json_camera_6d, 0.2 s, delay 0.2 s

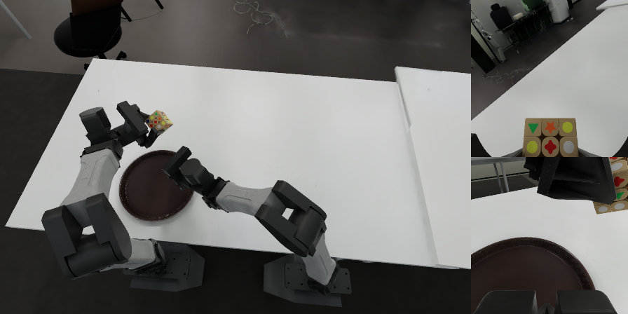R -213 57 820, -77 -31 55, 57 -72 39, 0. L -264 -105 777, 61 -50 62, 62 78 2, 52. Camera 820, 2 -46 -89
{"right": {"position": [-0.213, 0.057, 0.820], "rotation": [-0.276, -0.621, -0.733, 0.574, -0.719, 0.393], "gripper": 0.000}, "left": {"position": [-0.264, -0.105, 0.777], "rotation": [0.492, -0.373, -0.786, 0.621, 0.784, 0.017], "gripper": 0.052}}

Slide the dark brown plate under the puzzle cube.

{"right": {"position": [-0.213, 0.064, 0.827], "rotation": [-0.292, -0.622, -0.727, 0.566, -0.725, 0.393], "gripper": 0.000}, "left": {"position": [-0.266, -0.106, 0.778], "rotation": [0.497, -0.372, -0.784, 0.622, 0.782, 0.023], "gripper": 0.012}}
